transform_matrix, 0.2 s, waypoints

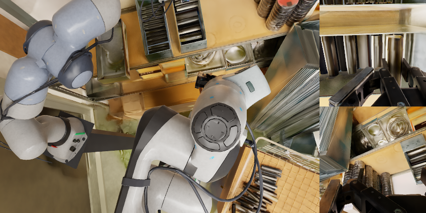R 352 -332 873, 47 1 -88, -3 100 -1, 87. L 733 -48 631, 19 13 -97, 85 48 23, 26. Camera 162 -320 1505, 9 22 -97, 35 -92 -17
right matrix: -0.882 -0.025 0.471 0.352 -0.026 1.000 0.006 -0.332 -0.471 -0.007 -0.882 0.873; gripper: 0.087
left matrix: -0.499 0.846 0.186 0.733 0.866 0.481 0.135 -0.048 0.024 0.229 -0.973 0.631; gripper: 0.026

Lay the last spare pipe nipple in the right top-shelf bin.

right gripper: 0.088
left matrix: -0.498 0.844 0.198 0.742 0.867 0.482 0.126 -0.046 0.011 0.235 -0.972 0.592; gripper: 0.000
